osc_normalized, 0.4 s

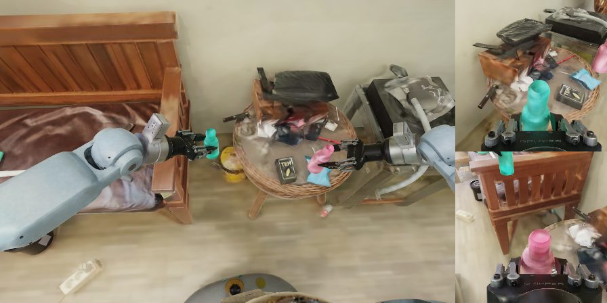R 418 -345 232, 39 65 -65, 85 -53 -1, 52. L 518 -14 284, 32 -69 -65, -91 -42 1, 43. Camera 120 27 939, 48 -11 -87, -23 -97 0

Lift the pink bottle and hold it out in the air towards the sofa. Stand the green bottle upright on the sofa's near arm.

[-0.121, 0.684, 0.053, 0.008, -0.005, 0.288, 0.78, -0.116, 0.670, 0.046, 0.000, 0.000, 0.000, 1.00]
